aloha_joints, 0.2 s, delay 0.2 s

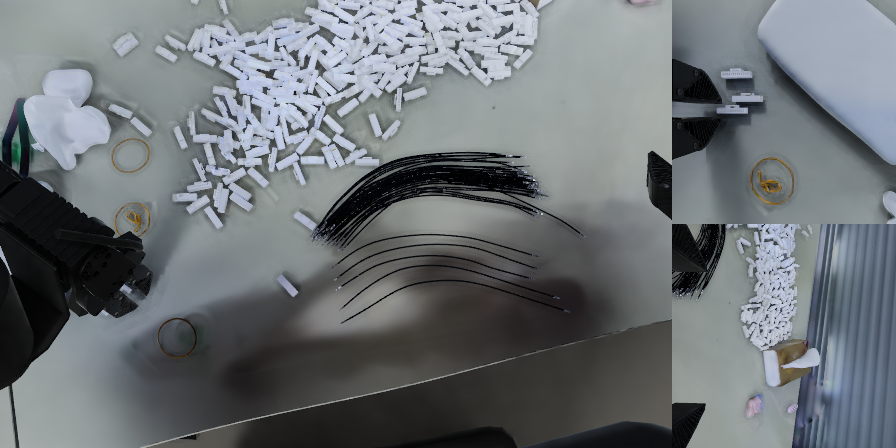R joints 25 -12 -32 -155 -3 71 41, 375 -338 213, 79 19 -58, 25 -97 2, 108. L joints -51 60 -83 -115 151 -13 71, 346 230 20, 0 0 -100, 72 -70 0, 14. Camera 151 29 842, 28 -4 -96, -15 -99 0
[-0.887, 1.051, -1.448, -2.009, 2.641, -0.230, 1.245, 0.13, 0.442, -0.214, -0.551, -2.710, -0.050, 1.247, 0.717, 1.00]

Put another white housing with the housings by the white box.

[-0.970, 0.901, -1.452, -1.952, 2.623, -0.137, 1.345, 0.13, 0.442, -0.214, -0.551, -2.710, -0.050, 1.247, 0.717, 1.00]
